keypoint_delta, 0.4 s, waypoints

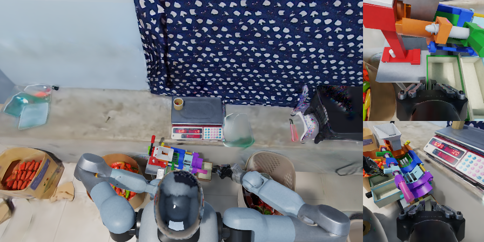R 194 1276 448, -54 69 48, 66 -1 75, 15. L -102 1390 437, 9 86 51, 99 0 -17, 11. Camera 1334, 0 85 52, 100 0 0

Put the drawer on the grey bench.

R489495526469497469523496532 L498482488496500500505500499
